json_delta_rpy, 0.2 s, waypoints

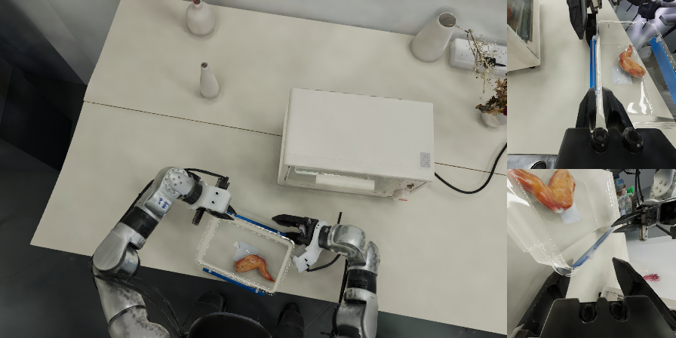R 290 -48 47, 7 88 -48, 41 41 81, 55. L 290 71 61, -17 -75 -64, -98 19 4, 7. Camera 157 -8 928, 28 6 -96, 20 -98 0

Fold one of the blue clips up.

{"right": {"position": {"x": 0.3, "y": 1.1, "z": 2.6}, "rotation": {"roll": 0.5, "pitch": 0.3, "yaw": -0.3}}, "left": {"position": {"x": -0.1, "y": -0.2, "z": 0.0}, "rotation": {"roll": 0.0, "pitch": 0.0, "yaw": -0.1}, "grip": 0.00}}
